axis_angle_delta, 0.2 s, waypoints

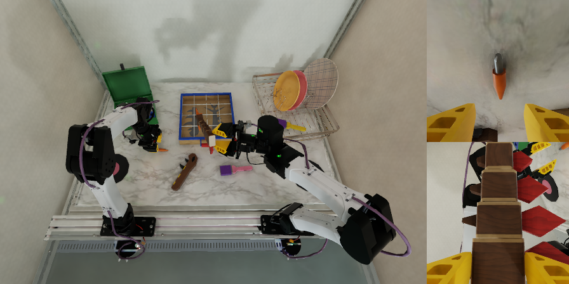R 242 -25 271, 29 93 -20, -45 -5 -89, 41. L 337 230 55, -1 -21 -98, 99 -14 2, 38. Camera -116 -2 854, 51 -2 -86, -1 -100 2

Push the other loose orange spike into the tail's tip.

right position: 0.1 0.0 0.0; rotation: -0.16 -0.59 -0.79 0.2; gripper: 0.0
left position: -0.5 -1.4 0.3; rotation: 0.99 -0.07 0.14 20.5; gripper: 5.1
